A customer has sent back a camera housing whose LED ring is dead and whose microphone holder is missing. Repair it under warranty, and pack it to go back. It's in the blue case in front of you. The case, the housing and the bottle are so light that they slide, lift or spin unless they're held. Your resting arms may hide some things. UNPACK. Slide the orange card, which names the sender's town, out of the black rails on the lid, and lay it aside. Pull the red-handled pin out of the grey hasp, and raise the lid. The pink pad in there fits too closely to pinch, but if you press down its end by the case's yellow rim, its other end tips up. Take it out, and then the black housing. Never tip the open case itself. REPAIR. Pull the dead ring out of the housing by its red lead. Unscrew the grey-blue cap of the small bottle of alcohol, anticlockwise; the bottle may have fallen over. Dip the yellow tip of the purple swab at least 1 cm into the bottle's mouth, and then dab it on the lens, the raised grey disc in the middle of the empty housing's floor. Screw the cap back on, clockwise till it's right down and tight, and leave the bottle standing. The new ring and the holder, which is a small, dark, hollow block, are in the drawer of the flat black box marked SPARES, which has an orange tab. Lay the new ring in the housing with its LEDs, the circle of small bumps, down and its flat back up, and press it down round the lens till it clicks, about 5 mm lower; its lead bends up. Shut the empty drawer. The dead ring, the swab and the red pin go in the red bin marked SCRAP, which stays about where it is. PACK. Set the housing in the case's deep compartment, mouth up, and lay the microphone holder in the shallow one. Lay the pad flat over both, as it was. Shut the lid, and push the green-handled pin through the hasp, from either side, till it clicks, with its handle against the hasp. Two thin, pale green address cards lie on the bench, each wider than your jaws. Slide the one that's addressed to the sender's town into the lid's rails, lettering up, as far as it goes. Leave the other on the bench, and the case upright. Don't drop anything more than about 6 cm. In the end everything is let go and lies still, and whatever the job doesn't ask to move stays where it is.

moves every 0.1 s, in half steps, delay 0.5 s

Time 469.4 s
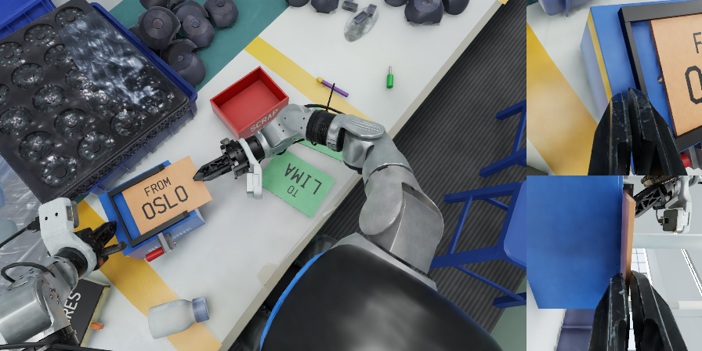C573 R468647293413500451500400501003e543625303 L434647272512579560591468524000e453603212

L507524486492498496500
L505522488492498496500
L505522488492498496500
L505524488492498496500
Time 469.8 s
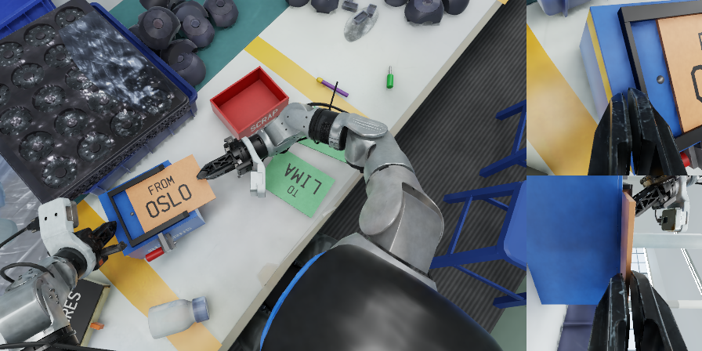C573 R469647293413500451500400501003e544625303 L434647272512579560591467524000e453603212

L505524488492498496500
L505522488492498496500
L505522488492498496500
L507524486492498496500
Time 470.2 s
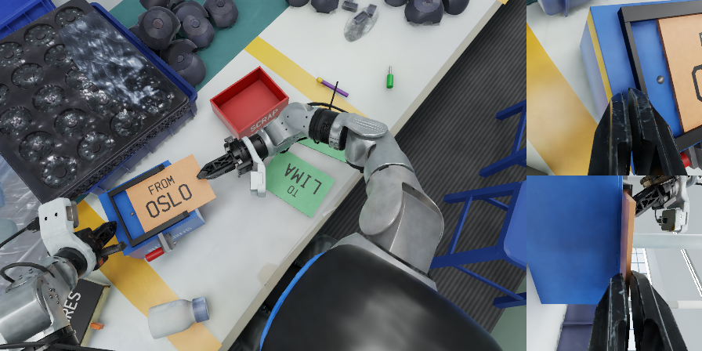C573 R469647293413500451500400500003e544625303 L434647272512579560591467524000e453603212

L507524486492498496500
L505522488492498496500
L505522488492498496500
L505524488492498496500
R511500507 L507522486493498495500
R522500510 L505522488493498495500
R529500515 L505522488492498496500
R527498514 L504524486492498496500
R526500515 L507524486492498496500
R529500515 L505522488492498496500
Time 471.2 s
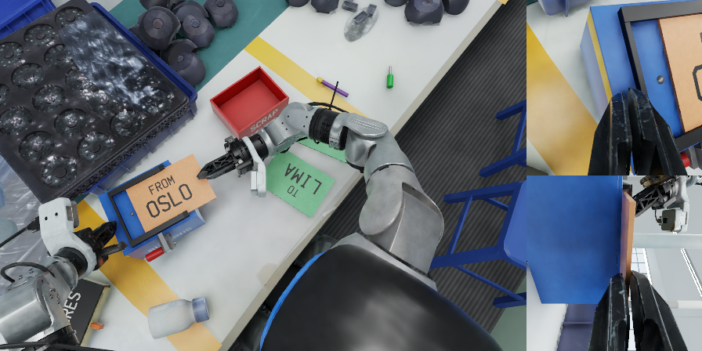C573 R470647294413500451500400501003e544625304 L434647272512579560591468524000e453603212

R520500512 L505522488492498496500
R522500513 L504524486492498496500
R524500513 L505522488492498496500
R530500517 L507522486492498496500
